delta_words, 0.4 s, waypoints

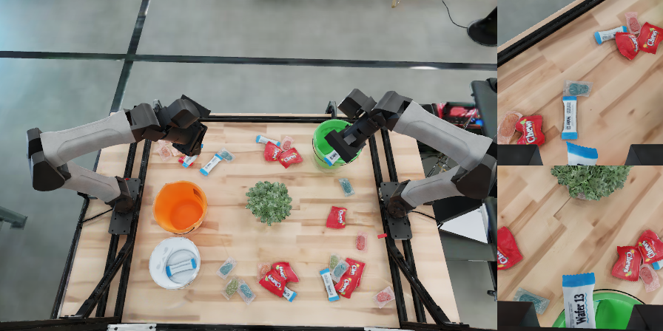R 283 861 443, -38 91 -14, -61 -14 78, 26. L -174 853 439, 39 86 33, 77 -11 -62, 22. Camera 1045, -1 91 41, 100 1 0

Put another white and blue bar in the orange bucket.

R right 31 down 42 away 52 tipnear 9 cw 11 tipright 3 close 4 L left 33 down 7 near 99 tipaway 4 cw 9 tipleft 1 close 5
